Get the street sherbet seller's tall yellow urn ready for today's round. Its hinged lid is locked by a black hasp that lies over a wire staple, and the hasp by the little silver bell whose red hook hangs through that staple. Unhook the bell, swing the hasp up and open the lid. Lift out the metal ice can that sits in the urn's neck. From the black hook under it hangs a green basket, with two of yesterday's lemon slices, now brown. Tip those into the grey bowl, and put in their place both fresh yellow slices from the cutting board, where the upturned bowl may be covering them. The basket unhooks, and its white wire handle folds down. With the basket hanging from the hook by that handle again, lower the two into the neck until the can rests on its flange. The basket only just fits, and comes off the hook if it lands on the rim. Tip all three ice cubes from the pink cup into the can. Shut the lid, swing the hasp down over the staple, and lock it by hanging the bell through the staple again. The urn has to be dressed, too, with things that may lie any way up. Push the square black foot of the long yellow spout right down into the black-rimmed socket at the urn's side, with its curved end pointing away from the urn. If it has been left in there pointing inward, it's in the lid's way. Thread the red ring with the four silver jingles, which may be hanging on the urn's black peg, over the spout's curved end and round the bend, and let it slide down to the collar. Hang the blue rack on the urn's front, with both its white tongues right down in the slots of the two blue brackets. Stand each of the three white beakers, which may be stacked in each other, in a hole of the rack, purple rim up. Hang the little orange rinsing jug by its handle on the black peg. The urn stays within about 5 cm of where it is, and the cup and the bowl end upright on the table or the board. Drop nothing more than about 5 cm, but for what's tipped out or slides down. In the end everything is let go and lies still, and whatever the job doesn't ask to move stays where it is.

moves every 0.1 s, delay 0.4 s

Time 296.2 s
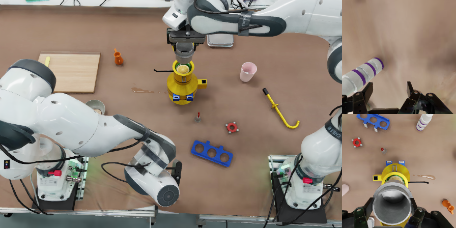C564 R512702420499600500400499499070e618631360 L475768322476584549485546413068e414626319

R498512504
R498512504
R498512504
R498513505
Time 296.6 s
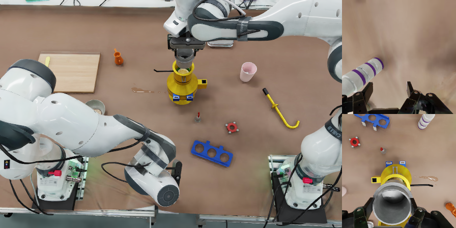C564 R513709420499600500400499500070e618632360 L475768322476584549485546413068e414626319

R498513505
R498511505
R498508505
R497506505
